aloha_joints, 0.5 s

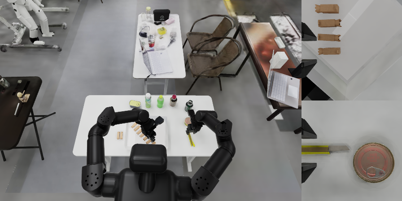R joints -84 -42 117 -67 -120 56 -18, 458 -325 58, 0 0 -100, 19 -98 0, 43. L joints -85 15 -109 -79 134 60 35, 370 -4 116, -9 -10 -99, -70 -70 13, 34. Camera -91 -18 1378, 54 2 -84, 4 -100 0
[-1.479, 0.253, -1.907, -1.373, 2.343, 1.049, 0.607, 0.32, -1.460, -0.741, 2.038, -1.169, -2.095, 0.976, -0.323, 0.40]

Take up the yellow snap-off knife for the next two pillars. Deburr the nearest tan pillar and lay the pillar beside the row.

[-1.384, 0.220, -1.892, -1.286, 2.212, 1.041, 0.485, 0.31, -1.428, -0.716, 2.045, -1.133, -2.073, 0.953, -0.293, 0.40]
